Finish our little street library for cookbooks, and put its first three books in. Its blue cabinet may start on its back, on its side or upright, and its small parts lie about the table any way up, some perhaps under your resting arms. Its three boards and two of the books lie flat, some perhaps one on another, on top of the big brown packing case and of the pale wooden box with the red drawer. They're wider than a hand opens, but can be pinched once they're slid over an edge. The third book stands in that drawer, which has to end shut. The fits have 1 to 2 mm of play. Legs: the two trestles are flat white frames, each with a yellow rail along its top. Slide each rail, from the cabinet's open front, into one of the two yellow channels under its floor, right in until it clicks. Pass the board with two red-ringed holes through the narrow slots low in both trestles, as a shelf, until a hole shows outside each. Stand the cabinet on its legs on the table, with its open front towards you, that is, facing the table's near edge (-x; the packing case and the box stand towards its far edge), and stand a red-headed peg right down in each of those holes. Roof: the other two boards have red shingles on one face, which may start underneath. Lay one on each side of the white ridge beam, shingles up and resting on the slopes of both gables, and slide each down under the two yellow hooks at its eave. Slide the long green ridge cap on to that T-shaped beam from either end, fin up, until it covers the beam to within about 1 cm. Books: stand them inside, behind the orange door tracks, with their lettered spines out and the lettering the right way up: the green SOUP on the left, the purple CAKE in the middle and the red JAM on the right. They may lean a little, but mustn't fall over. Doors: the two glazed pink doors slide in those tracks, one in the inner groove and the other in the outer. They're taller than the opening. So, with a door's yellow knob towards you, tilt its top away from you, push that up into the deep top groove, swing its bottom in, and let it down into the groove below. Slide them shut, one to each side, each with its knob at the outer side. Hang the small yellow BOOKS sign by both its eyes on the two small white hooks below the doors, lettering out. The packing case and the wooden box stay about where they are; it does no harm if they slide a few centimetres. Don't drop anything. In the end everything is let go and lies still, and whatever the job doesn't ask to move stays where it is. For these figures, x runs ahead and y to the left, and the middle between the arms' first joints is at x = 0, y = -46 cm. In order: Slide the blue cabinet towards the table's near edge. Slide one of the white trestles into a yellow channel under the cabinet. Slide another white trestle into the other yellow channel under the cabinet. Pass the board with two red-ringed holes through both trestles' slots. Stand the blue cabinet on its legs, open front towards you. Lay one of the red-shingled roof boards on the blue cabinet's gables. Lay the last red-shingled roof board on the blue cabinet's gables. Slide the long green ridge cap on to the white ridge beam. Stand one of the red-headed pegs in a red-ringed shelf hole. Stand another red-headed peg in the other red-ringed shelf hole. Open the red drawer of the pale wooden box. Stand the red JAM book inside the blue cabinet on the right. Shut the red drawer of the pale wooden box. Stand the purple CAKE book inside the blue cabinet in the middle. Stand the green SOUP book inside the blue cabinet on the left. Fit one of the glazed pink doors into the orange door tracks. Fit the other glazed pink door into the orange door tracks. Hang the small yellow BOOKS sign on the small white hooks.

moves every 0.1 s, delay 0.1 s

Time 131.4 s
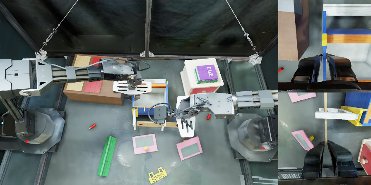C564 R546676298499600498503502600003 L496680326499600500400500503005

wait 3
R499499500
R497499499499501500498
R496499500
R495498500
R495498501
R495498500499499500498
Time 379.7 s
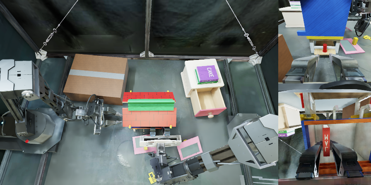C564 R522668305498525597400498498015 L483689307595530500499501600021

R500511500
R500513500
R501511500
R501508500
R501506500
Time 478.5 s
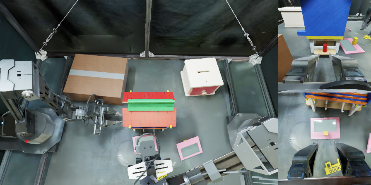C564 R511686271491582556599500516033 L483689307595530500499501600022

R498514512
R499508507
R499507505
R499506505
R499507506
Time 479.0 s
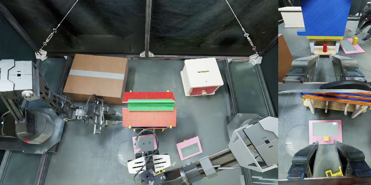C564 R511690274491582556599500516033 L483689307595530500499501600022

R499507506
R499507507
R500508506
R500505505
R500502502
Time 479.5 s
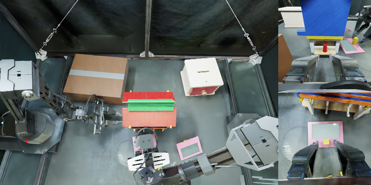C564 R510693276491582556599500516033 L483689307595530500499501600022

hold
hold
hold
R500500501500500500467
R500500501500500500467
R500500501500500500481
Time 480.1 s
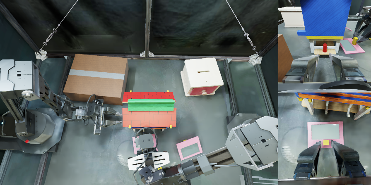C564 R510693276491582556599500516017 L483689307595530500499501600022

R500500500500500500488
R500500501500501500488
R500500501500500500488
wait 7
R500487500
R501473498
R500466485494495499490
R497463472489490500490
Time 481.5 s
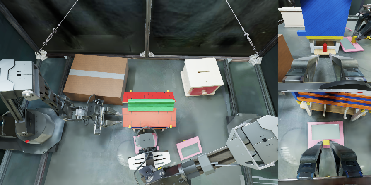C564 R512689276493583555599497517013 L483689307595530500499501600022

R500463456485484500490
R505462444484479500490
R518458444491474498490
R530456453499471497490
R534464475511472497490
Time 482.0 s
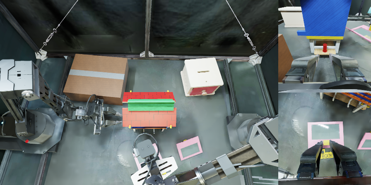C564 R515677261485591540590496542013 L483689307595530500499501600022

R531472495519473498490
R520481509525475499490
R512485515527476500490
R504490514528477500490
R500492512529476500490
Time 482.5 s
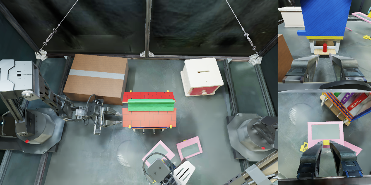C564 R525669263470574561565469569013 L483689307595530500499501600022

R496495507529476499490
R494499504529476498490
R493504500529476498490
R494506497529476497490
R496507495530477495490
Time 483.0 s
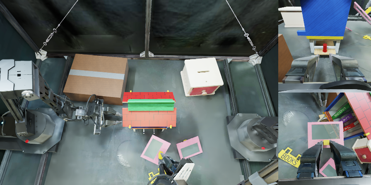C564 R523668267450547573538436567013 L483689307595530500499501600022

R497508495531478494490
R500506504531482492490
R503505514531486489490
R508500533529494485490
R511497548526501481490
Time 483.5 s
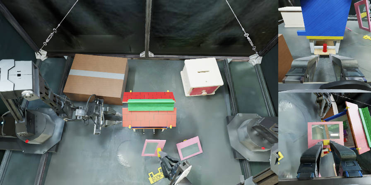C564 R523671270437525573512410542013 L483689307595530500499501600022

R508497539516504488490
R504496519507502496490
R502495501
R501496497
R501496497
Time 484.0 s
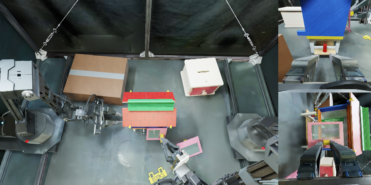C564 R525671282442520579499403524013 L483689307595530500499501600022

R501496497
R501496497
R501496496
R501496496
R501497496
R501497496
R501497496
R501498496
R501498497
R501498497
R500498496
R500498497
R500498497
R500498496
R501498496
R500498497
R500499498
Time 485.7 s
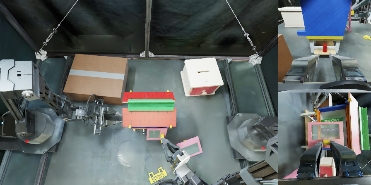C564 R525670281442520579499403524013 L483689307595530500499501600022

R500499498
hold
R500496502500503499490
R499493504500505498490
R498493503499504500490
R498495502499503501490
R498497501
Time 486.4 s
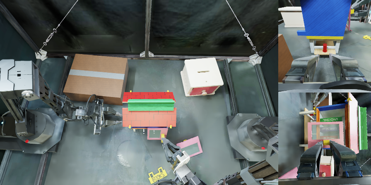C564 R526669282444520580498403523013 L483689307595530500499501600022

R497497501
R497498501
R497498501
R498498501
R498498501
R498498501
R497498501
R498498501
R498499501
R498499501
R498499501
R499499501
R498499501
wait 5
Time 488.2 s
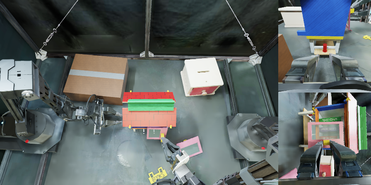C564 R525668282445520581499403523013 L483689307595530500499501600022

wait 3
R500500504
R500500508
R500499511
R501500512501500500490
R502500511
R502500510
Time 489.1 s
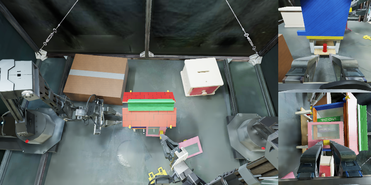C564 R525668286446520582499403523013 L483689307595530500499501600022

R502500508501499500490
R502501509
R502501509
R502501508
R502501506
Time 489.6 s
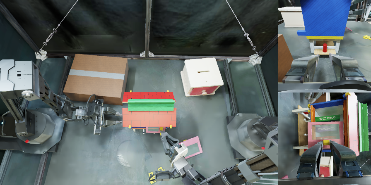C564 R525667289445519581499403522013 L483689307595530500499501600022

R502501503
R502501501
R502502501
R502502501
R502502501
R502502501
R502502501
R502502501
hold
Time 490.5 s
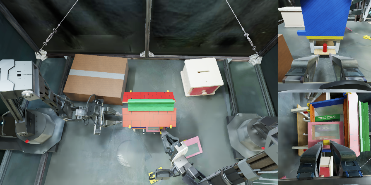C564 R525668290445519581499403522013 L483689307595530500499501600022

hold
hold
hold
R500499501501500501490
R500498503
R500498503
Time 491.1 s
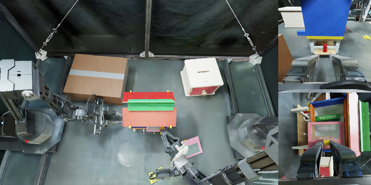C564 R525668290445519581500402522013 L483689307595530500499501600022

R500500503
R500499502
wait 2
R500500501499500501490
R501501502498500501490
R501501502
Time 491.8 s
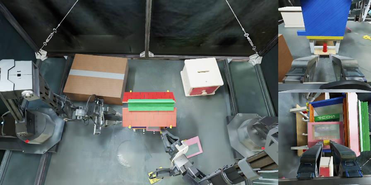C564 R525667290444518581501403522013 L483689307595530500499501600022

hold
hold
hold
R500500502499499500490
R500498502498499500490
R500497503
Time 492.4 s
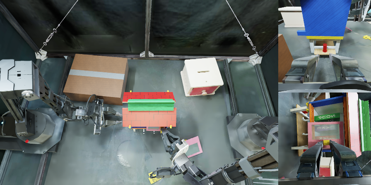C564 R525667291444520580501403524013 L483689307595530500499501600022

R500497503501499500490
R500497502
R500497500
R499496501502500500490
R499496502503500500490
